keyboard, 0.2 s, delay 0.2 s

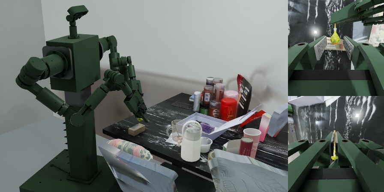R 15 761 1681, 42 84 35, -45 53 -72, 3. L -29 751 1725, 17 86 -47, -56 -31 -77, 42. Camera 854, 0 34 94, 100 0 0

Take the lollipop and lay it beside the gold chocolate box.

R> x3 L> a14 r24 w29
